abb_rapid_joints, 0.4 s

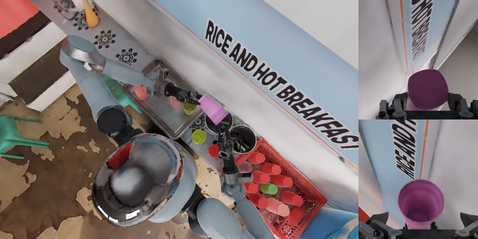R joints -12 8 -85 130 112 35 -50, 291 -78 364, 51 78 36, 63 -6 -77, 101. L joints 160 10 -77 -119 -115 -22 61, 319 70 385, 23 -90 36, -77 6 64, 57. Camera 67 -34 1142, 16 16 -98, 69 -73 -1
T_ROB_R: MoveAbsJ [-11.8,7.9,-84.9,130.0,112.4,35.3,-50.4], vmax, fine, tool0;
T_ROB_R: g_MoveTo 100.7;
T_ROB_L: MoveAbsJ [160.2,9.8,-76.8,-118.6,-115.3,-22.2,61.4], vmax, fine, tool0;
T_ROB_L: g_MoveTo 57.2;

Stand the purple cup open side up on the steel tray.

T_ROB_R: MoveAbsJ [-11.2,14.5,-78.9,131.8,112.5,35.4,-40.7], vmax, fine, tool0;
T_ROB_R: g_MoveTo 101.3;
T_ROB_L: g_MoveTo 46.5;
